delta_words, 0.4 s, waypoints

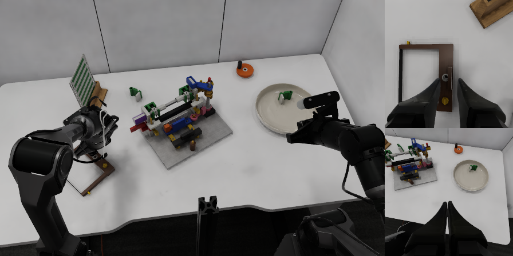R 263 739 518, -23 71 67, 95 2 30, 0. L -286 970 599, -26 94 22, 68 1 74, 24. Camera 1039, 0 82 57, 100 0 0

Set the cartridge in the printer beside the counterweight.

R right 0 tipaway 0 L left 9 down 34 away 7 tipaway 1 close 1
